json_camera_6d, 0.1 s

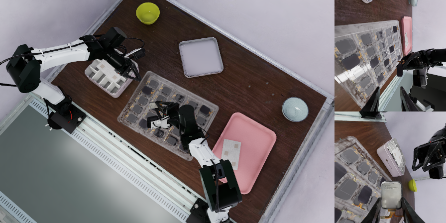R -39 -22 1109, -71 -48 51, 6 -77 -64, 33. L -122 -137 1101, 71 58 39, 36 18 -92, 32. Camera 1175, 0 -28 -96
{"right": {"position": [-0.039, -0.022, 1.109], "rotation": [-0.701, 0.424, -0.574, 0.058, -0.768, -0.638], "gripper": 0.033}, "left": {"position": [-0.122, -0.137, 1.101], "rotation": [0.604, -0.793, 0.087, 0.362, 0.176, -0.915], "gripper": 0.032}}

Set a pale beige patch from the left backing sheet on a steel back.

{"right": {"position": [-0.056, -0.032, 1.112], "rotation": [-0.752, 0.186, -0.632, 0.178, -0.867, -0.466], "gripper": 0.023}, "left": {"position": [-0.172, -0.152, 1.118], "rotation": [0.618, -0.782, 0.083, 0.527, 0.334, -0.782], "gripper": 0.032}}
